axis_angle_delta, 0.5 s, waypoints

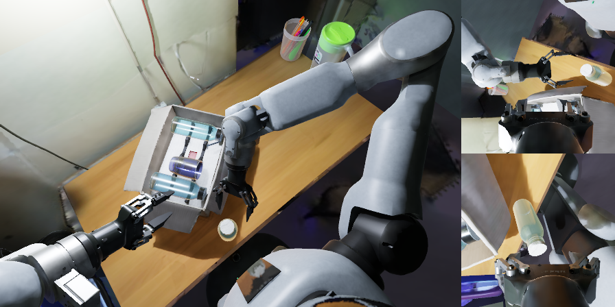R 228 -65 232, -45 45 -77, -87 -40 28, 92. L 311 50 434, 8 -77 -64, -39 56 -73, 57. Camera 147 11 963, 30 -25 -92, -63 -77 0

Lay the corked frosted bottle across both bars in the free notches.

right position: 0.4 -2.0 -1.5; rotation: 0.20 0.70 -0.68 35.2; gripper: 9.2
left position: 0.0 0.0 0.0; rotation: 0.14 0.79 0.60 0.1; gripper: 5.7
